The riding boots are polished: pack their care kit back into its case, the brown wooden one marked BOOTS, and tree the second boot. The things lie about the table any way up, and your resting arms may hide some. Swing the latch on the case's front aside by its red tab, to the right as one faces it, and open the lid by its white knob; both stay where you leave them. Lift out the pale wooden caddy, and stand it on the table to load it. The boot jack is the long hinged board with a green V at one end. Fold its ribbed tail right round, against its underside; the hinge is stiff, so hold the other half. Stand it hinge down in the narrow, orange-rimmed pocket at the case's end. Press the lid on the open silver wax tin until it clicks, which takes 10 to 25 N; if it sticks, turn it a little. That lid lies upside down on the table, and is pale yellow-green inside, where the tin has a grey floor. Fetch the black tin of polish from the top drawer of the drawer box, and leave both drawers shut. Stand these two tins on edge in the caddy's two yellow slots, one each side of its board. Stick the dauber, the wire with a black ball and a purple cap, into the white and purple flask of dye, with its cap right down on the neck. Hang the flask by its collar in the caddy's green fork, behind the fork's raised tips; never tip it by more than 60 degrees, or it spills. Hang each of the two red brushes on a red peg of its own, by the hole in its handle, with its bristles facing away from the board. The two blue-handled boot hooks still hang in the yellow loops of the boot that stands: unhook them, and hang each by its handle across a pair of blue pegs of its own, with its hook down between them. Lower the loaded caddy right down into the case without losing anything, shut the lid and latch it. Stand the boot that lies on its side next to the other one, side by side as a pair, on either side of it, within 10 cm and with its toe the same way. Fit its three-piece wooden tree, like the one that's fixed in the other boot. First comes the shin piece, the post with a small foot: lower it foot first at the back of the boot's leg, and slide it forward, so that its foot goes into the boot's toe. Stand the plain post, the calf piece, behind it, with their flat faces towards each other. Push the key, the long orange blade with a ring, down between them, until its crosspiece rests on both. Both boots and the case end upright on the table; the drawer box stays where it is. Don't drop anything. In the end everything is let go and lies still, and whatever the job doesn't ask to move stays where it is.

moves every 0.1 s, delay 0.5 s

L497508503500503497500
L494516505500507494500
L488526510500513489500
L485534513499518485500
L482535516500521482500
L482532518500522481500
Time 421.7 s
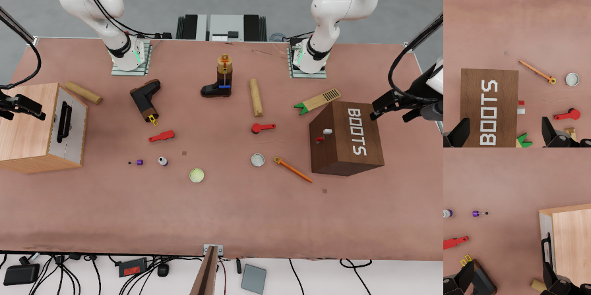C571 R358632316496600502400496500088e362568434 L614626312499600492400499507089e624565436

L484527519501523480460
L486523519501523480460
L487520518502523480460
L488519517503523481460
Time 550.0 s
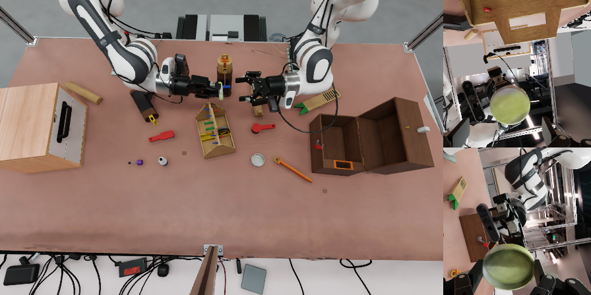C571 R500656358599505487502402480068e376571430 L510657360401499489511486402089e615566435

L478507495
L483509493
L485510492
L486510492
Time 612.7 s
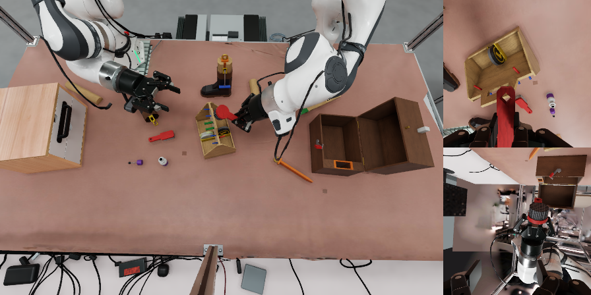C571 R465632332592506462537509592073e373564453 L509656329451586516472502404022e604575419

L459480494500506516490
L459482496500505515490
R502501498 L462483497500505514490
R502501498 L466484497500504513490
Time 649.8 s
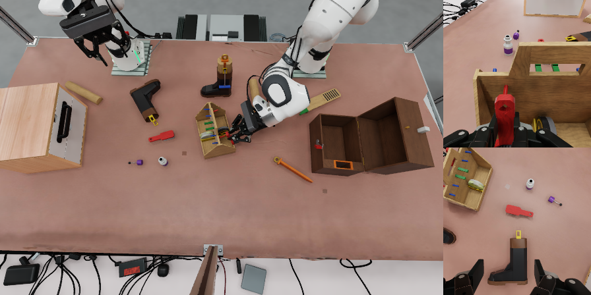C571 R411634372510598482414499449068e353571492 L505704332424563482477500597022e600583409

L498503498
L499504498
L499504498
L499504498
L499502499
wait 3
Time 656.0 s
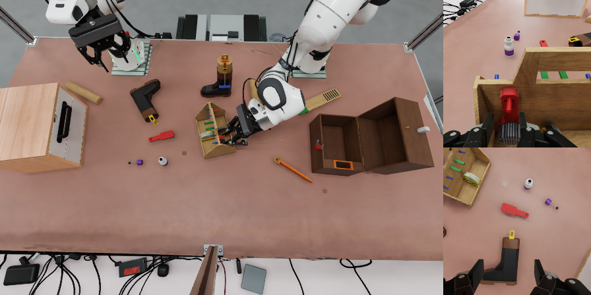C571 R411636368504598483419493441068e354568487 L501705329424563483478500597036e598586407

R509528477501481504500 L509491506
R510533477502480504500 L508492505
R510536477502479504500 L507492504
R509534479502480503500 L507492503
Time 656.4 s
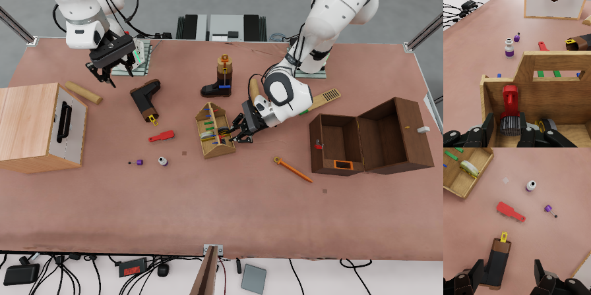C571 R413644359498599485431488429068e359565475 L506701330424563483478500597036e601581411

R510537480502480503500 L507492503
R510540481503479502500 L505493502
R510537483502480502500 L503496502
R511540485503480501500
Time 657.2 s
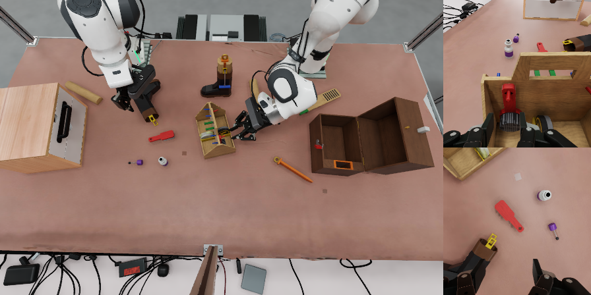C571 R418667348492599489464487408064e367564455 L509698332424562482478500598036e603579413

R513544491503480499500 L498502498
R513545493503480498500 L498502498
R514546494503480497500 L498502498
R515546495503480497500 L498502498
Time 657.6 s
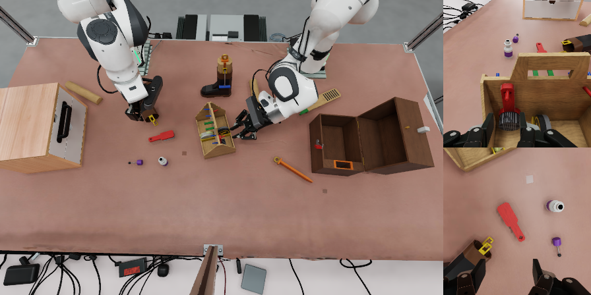C571 R421678346492599492479490403064e371565447 L509698332424563483478500598036e603578414

R512533497502485497500 L498502498
R513530498502487496500 L498502498
R513526499502488496500 L498502498
R512524500502489496500 L498502498
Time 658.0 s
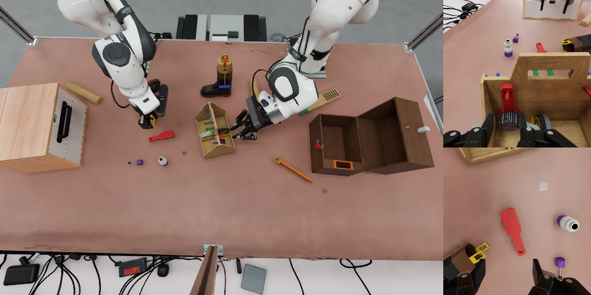C571 R424693344493600495500495400064e375568437 L509698332424563483478500598036e603578414

R512522501502490495500 L498501498
R511519500501492495500 L498501498
R509512500501494495500
R508508500501496495500
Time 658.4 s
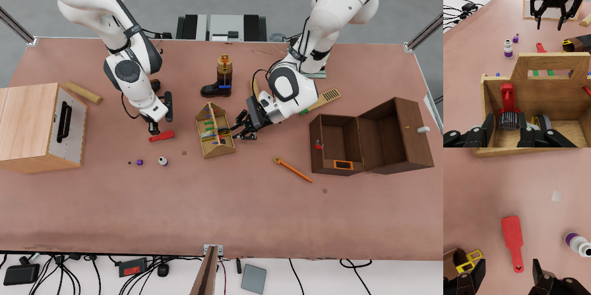C571 R427705343494600497515498401064e379572429 L509698332424563483478500598036e603578414

R507506500501496495500
R507506500500496495500
R507507500501496495500
R506508500501496495500
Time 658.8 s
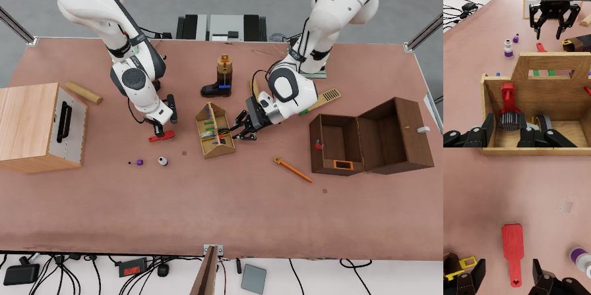C571 R429712344495600499523500403064e381574425 L509698332424562483478500598036e603579414

R506508500501497495500
R506505500501498495500
R505502500500498495500
R505499499500499495500
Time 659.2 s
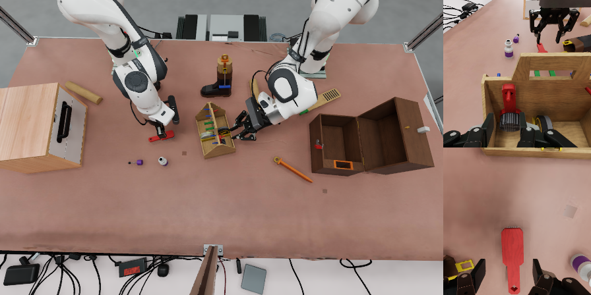C571 R430715344495600499527500404064e382575423 L509698332424562483478500598036e603579413

R504498499500499495500
R503497499500499496500
R503498500500499496500
R502498500501500496500
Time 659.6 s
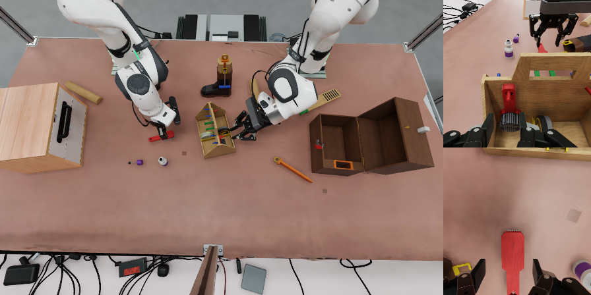C571 R430718344495600500529501404064e383576421 L509698332424562483478500598036e603579413

R501498501
R499499502
R499499502
R500499503
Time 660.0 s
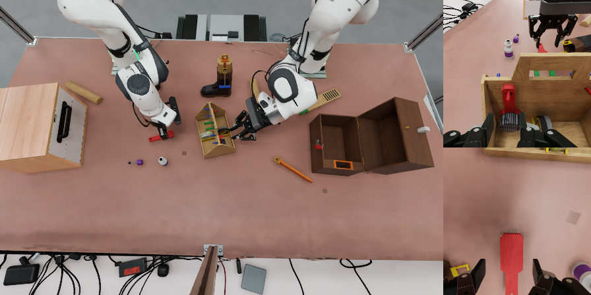C571 R431718344497600499530500405064e383576421 L509698332424562483478500598036e603579413

R500500503
R499500503
R499500502
R499499502
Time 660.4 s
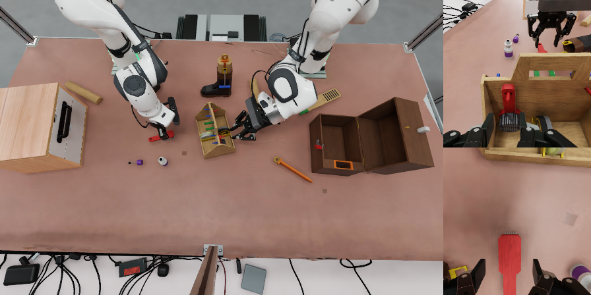C571 R431717343500600500530500405064e382576420 L509698332424562483478500598036e603579413

R499499501
R499499501
R499498501
R499508501
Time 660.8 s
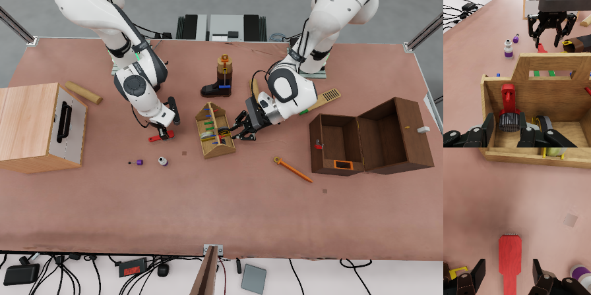C571 R432718344500600500530500405064e382576420 L509698332424562483478500598036e603579413

R500516500
R500516500
R500521499
R500524497
R500525496
R500524495
R499520495
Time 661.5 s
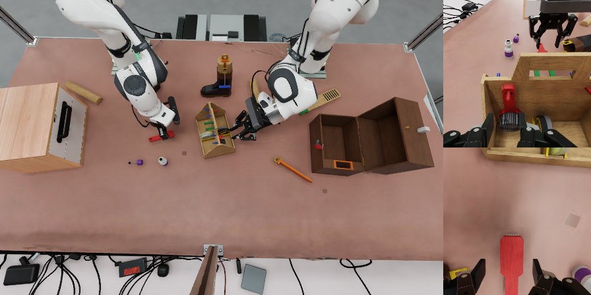C571 R431718344500600500530500405064e382576420 L509698332424562483478500598036e603579413

R499517494
R499516493
R499515493
R499516493
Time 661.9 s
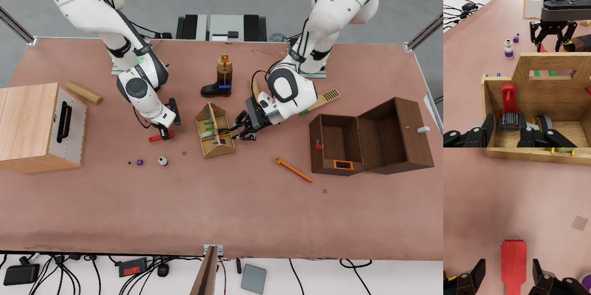C571 R432723345501600500530500405064e383578418 L509698332424563483478500598036e603579413

R499514493
R499512492
R499509492
R499508492
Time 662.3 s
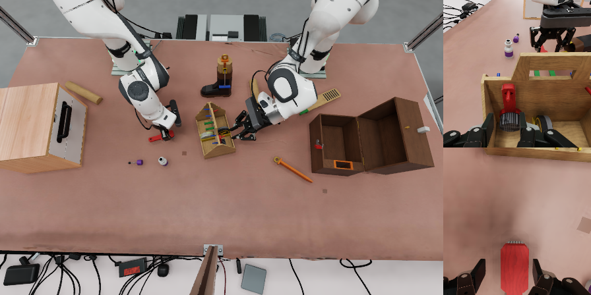C571 R432727346501600501530501405064e384580416 L509698332424563483478500598036e603579413

R500507492
R500507492
R500506492
R501505493
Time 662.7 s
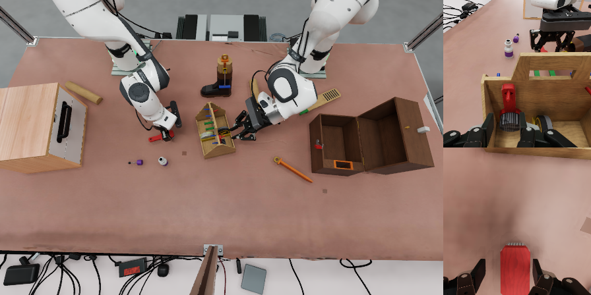C571 R432729346502600501530501405064e384581415 L509698332424563483478500598036e603579413

R502503496
R502501498
hold
R500498501
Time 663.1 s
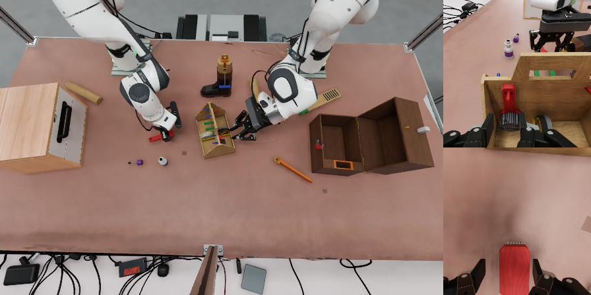C571 R431730345501600501530500405064e384581414 L509698332424563483478500598036e603579413

R499498501
R498498501
R498498502
R498498502
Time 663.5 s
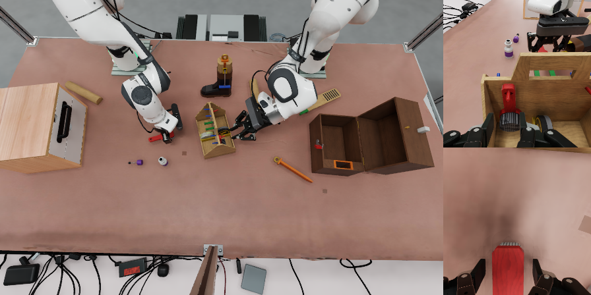C571 R432731344500600500530500405064e385583413 L509698332424563483478500598036e603579413

R499498502
R499498502
R499498502
R499498502500499500460
R498498502500499500460
R499498502500499500460
R499498502500500500460
R499498502500500500461
R499498502500500500461
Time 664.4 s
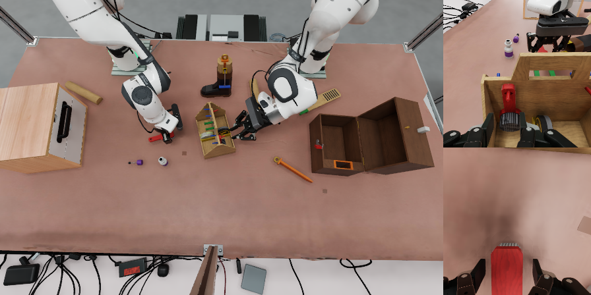C571 R432731344500600500530500405064e386583413 L509698332424563483478500598036e603579414

R499498502500500500461
R499498502
R499498502
R499499502
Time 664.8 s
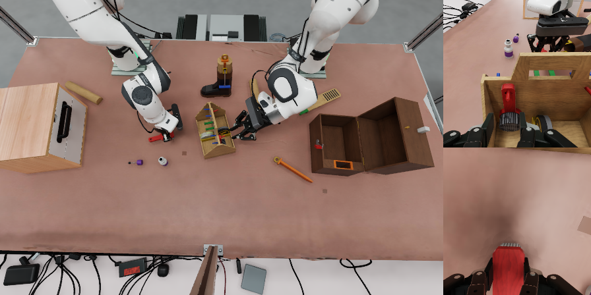C571 R432731344500600500530500405039e386583413 L509698332424563483478500598036e603579414

hold
hold
hold
hold
hold
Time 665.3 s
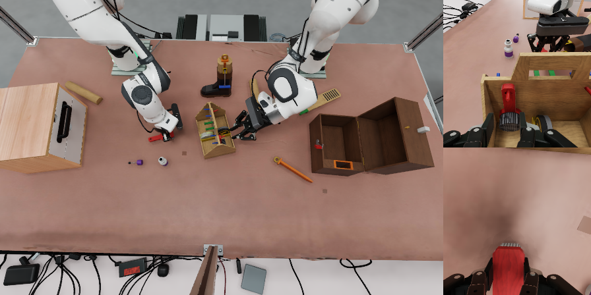C571 R432731344500600500530500405039e385582413 L509698332424563483478500598036e603579414

R500489499 L503487498500500503500
R500477499 L505475497500501506500
R501463499 L511453495500502511500
R503452500501502499490 L517436495500504516500
R508445500501508497490 L524424495500504520500
R513443500502515495490 L529420498500505522500
R518446499503521493490 L533420502499506523510
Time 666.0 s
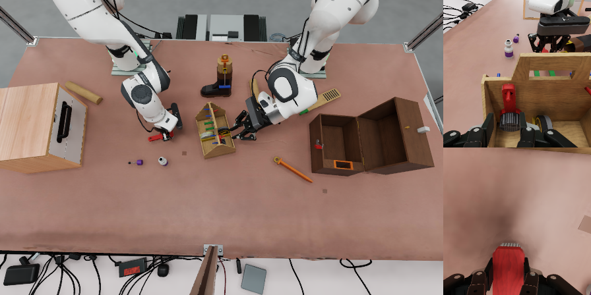C571 R431730344500600500530500405039e385581414 L509697331424562482478501598036e603578414

R523450498504525492490 L534422505497506523510
R524460496504524492490 L532433507496505521510
R523469494505521492490 L528443507495504518500
R522476494505519493490 L525450507495503517500
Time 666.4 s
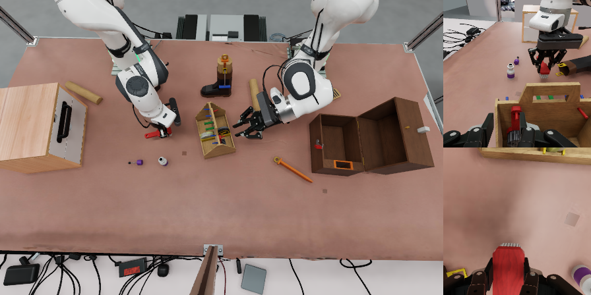C571 R432719343499600499529500404039e383577420 L511683329416552483480500598036e608574419

R519484494504515494490 L518463504496502513500
R522481493505518493490 L522460505495501516500
R526476493506522492490 L527455506494501519500
R530470493507525491490 L528457505493501519500
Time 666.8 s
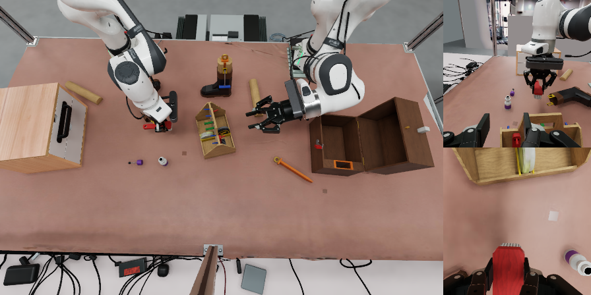C571 R436702344504600500506500400039e379572428 L522657329405529488487498599046e616568428

R532467492507526490490 L528463504494500517500
R534467492508527490490 L518475500496498511500
R534469492508527490490 L509484498497498507500
R534471493509527490490 L503489496498497505500
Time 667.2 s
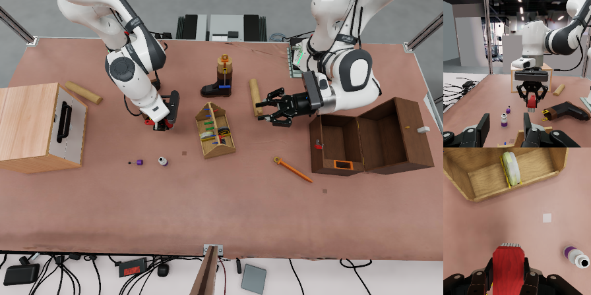C571 R440697343509600502489503401039e379571430 L528646332402516491491500600046e619567433

R535472493509527490490 L501491495498497504500
R535473493510527490490 L501492495499497504500
R536473493511526490490 L501492495499498504500
R536473493511526490490 L501493496499498503500
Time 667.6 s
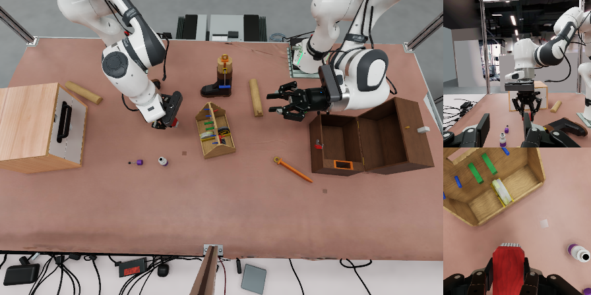C571 R446689342515599503467508406039e379571431 L535638334400503494494504600046e622566435

R537474492512526490490 L501496497
R538475492512526490490 L501498498
R538476492513526489490
R539477491513525489490
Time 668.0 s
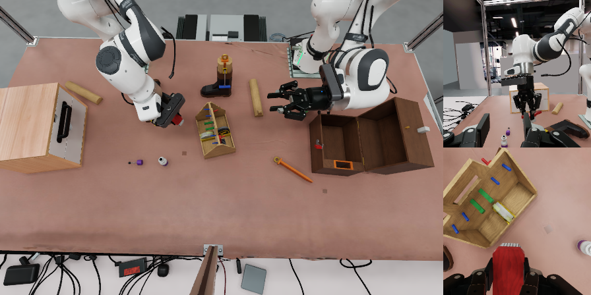C571 R454680341525597505441519421039e379570431 L536637334400501493493505600046e622566435

R539478491514525489490
R539479490514524489490
R540480489515524489490
R541482489516524489490
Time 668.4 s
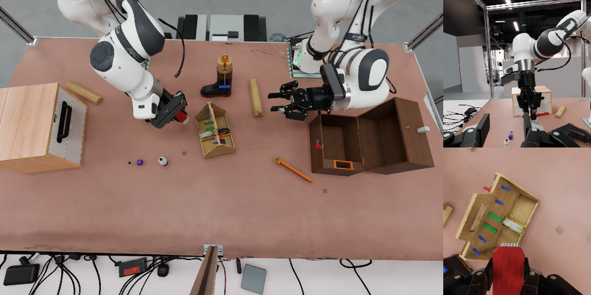C571 R461673341533594507425530442039e379570432 L536635333400499491491505599046e622566435

R541483488516524489490
R542484487517523489490
R542485486517523489490
R542485485518523489490
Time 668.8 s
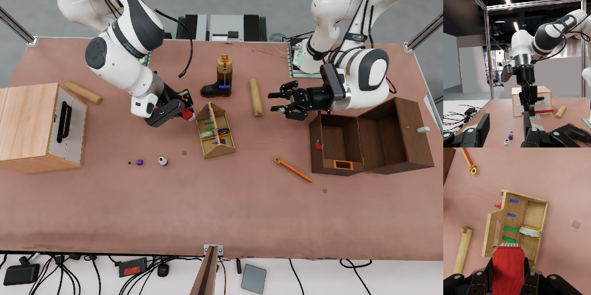C571 R469666340542590507416542466039e379570432 L536635333400498491491505599046e622566435

R542486484518522489490
R542486483518522488490
R542487483518522488490
R541487482519522488490
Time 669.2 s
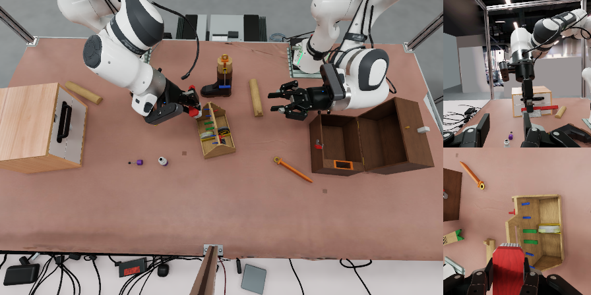C571 R477660340551586509415552493039e380571431 L536635333400498491491505599046e622566435

R541488481519522488490
R541488480519522488490
R541489479519522488490
R540490479520521488490
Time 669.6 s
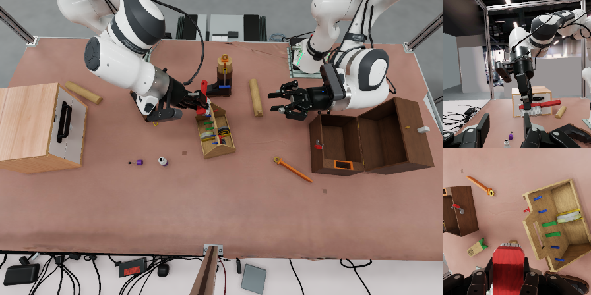C571 R484656340558581510419556517039e381571430 L536635333400498491491505599046e622566435

R539490479520521488490
R539491479521520488490
R538492478521520488490
R537494478522519488490
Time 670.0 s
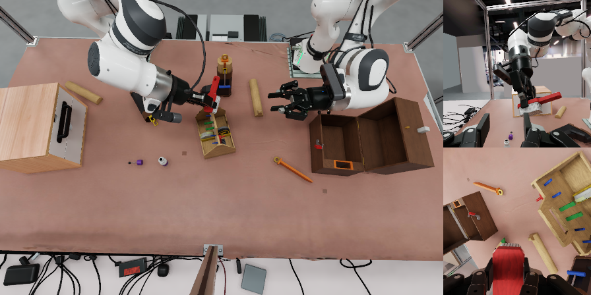C571 R492650339568572511432557546039e382573428 L536635333400498491491505599046e622566435

R537495477522519488490
R536497477522519488490
R535498476523519488490
R534501477523518488490
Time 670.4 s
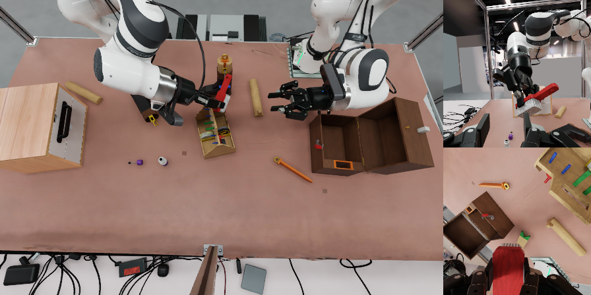C571 R499647339575565511445551566039e383574426 L536635333400498491491505599046e622566435

R533503476523517488490
R526504477517513491490
R523508477515511492490
R520509477513510492490
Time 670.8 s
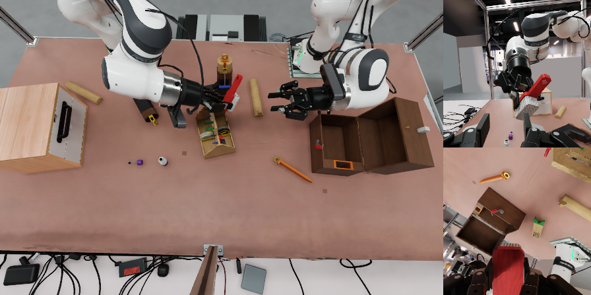C571 R507644338583555511464537585039e385576423 L536635333400498491491505599046e622566435

R519509478512510492490
R518510478510509493490
R516511478509509494490
R515510478509508494490
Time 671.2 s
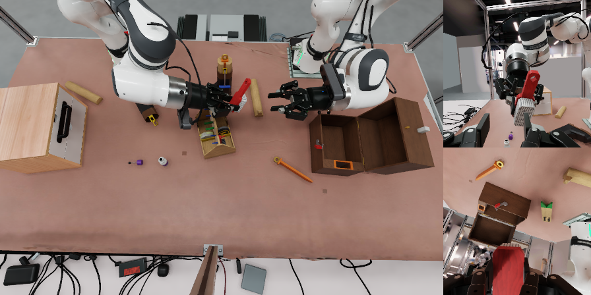C571 R513644337588546511477522595039e387578421 L536635333400498491491505599046e622566435

R515511479509508494490
R513508479507507495490
R511507479505506495490
R510504479503505496490
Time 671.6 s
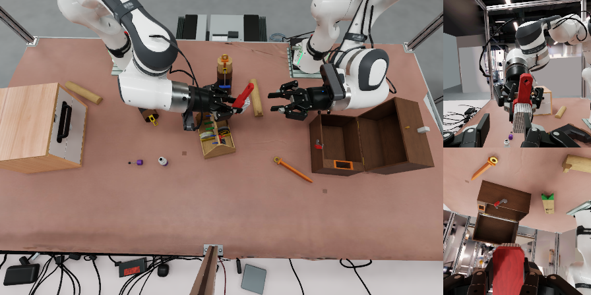C571 R516646336590541510483513598038e388580419 L536635333400498491491505599046e622566435

R509503479502505496490
R508502480502505496490
R508503480502505496490
R507504483502504497490
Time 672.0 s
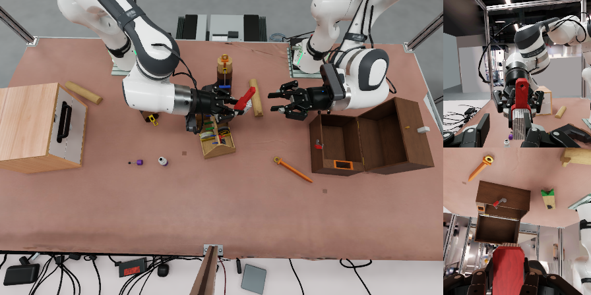C571 R517649336592539510486507599038e389581417 L536635333400498491491505599046e622566435

R505505487501502498490
R503503492
R501500497
R500498501
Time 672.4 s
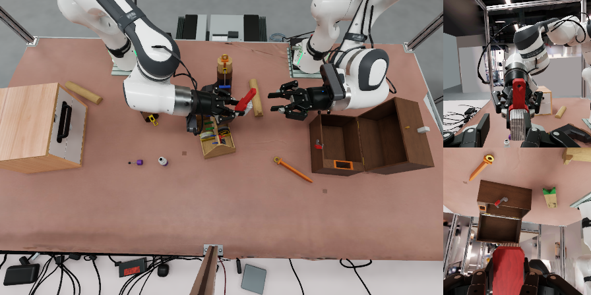C571 R518648334592538509488506599038e389582416 L536635333400498491491505599046e622566435

R499497504
R498498504
R497499504
R497499503
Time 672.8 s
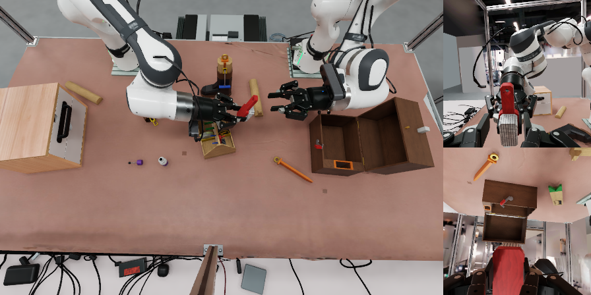C571 R520650330593536507491504599038e390584413 L536635333400498491491505599046e622566435

R497499503
R497499503
R497499503
R497500503
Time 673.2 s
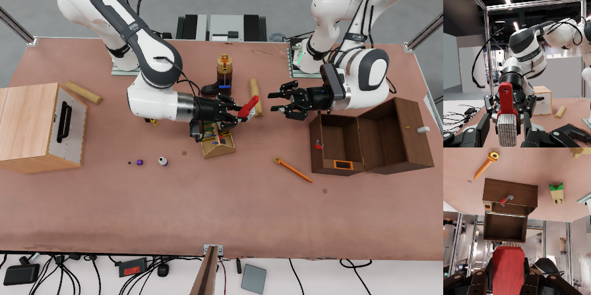C571 R521650330593535507491505599038e391585413 L536635333400498491491505599046e622566435

R497501503
R497502503
R497502502
R498502501
hold
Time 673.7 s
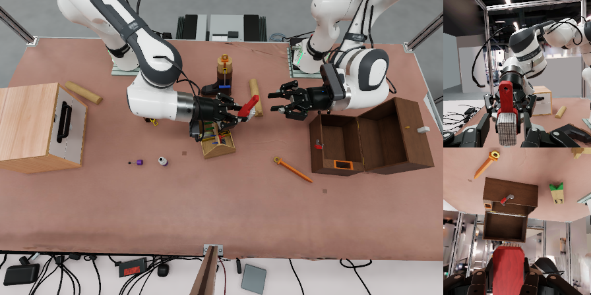C571 R521649330593535507491505599038e390585413 L536635333400498491491505599046e622566435

hold
hold
hold
hold
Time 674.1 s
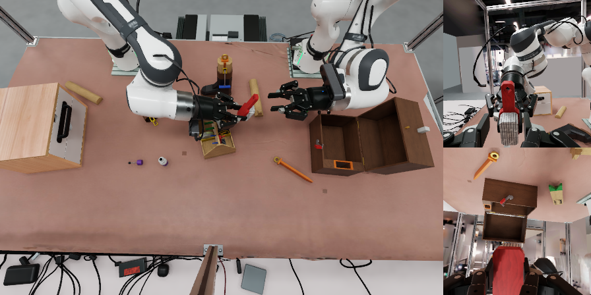C571 R520649331593535507491505599038e390584414 L536635333400498491491505599046e622566435

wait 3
L489499498
L479499497501501501500
L470498496
L467497494
L469498491
L474499489
L480501488
L483502488502501503500
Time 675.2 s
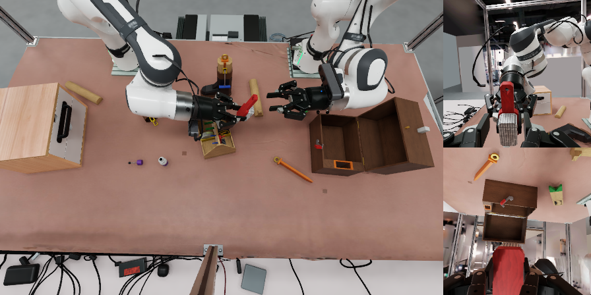C571 R520650331593536507491505599038e390584414 L534635333400499491491505599046e621566435

L484503488502501503500
L483503488502500503500
L483503488
L482503489
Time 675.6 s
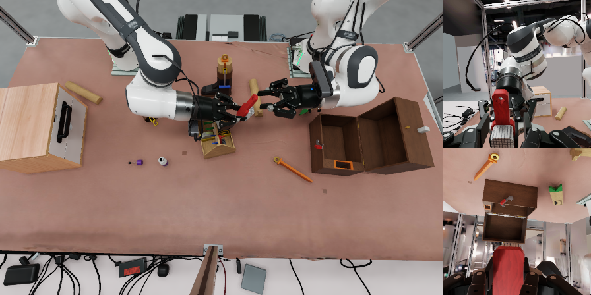C571 R520650331593536507491505599038e390584414 L527634334400499492492506599046e620566436

L484502489
L487502489
L490503489
L492503490
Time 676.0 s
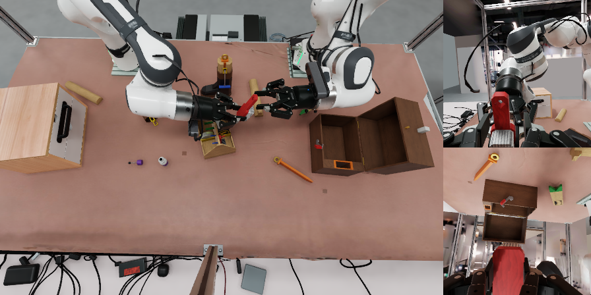C571 R520650331593536507491505599038e390584414 L524634334400498492492505600046e619566434

L493503490
L493503491
L495503493
L497502496
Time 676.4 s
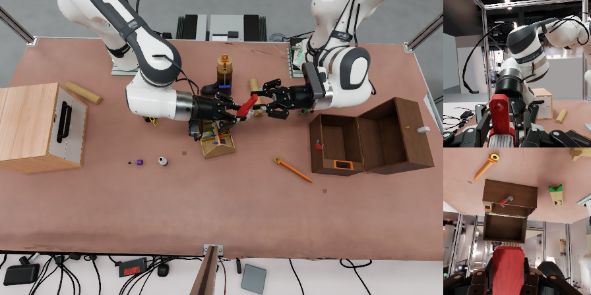C571 R520650331593536507491505599038e390584414 L521634333400498492491505600046e619566433

hold
L501498501
L501497503
L501498503
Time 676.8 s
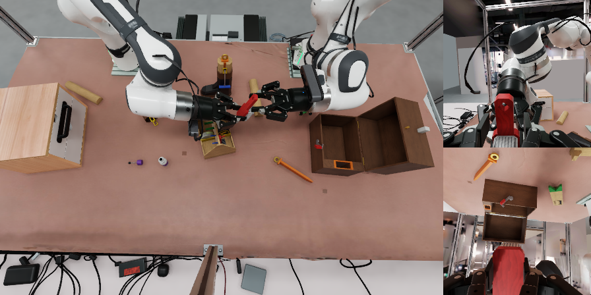C571 R520650331593536507491505599038e390584414 L520634331400497492491504600046e619567431

L502498503
L502498503
L502498503
L502498503
